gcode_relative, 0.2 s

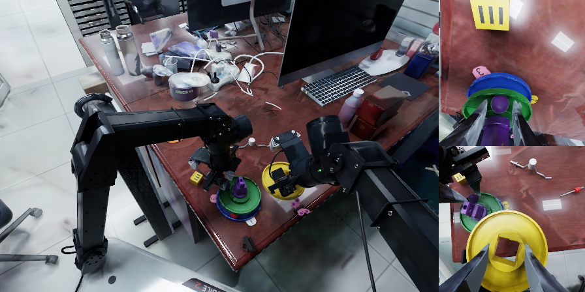R 319 -101 159, 32 37 -87, 75 -66 0, 48. L 314 53 61, -2 -15 -99, 98 -19 1, 37. Camera -43 -61 654, 61 24 -75, 36 -93 0

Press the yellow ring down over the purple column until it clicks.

T1 G91 G1 X0.0 Y0.0 Z0.0 A0.0 B0.0 C0.0 S3.8
T2 G91 G1 X0.0 Y0.1 Z-0.6 A0.0 B0.0 C0.0 S38.0
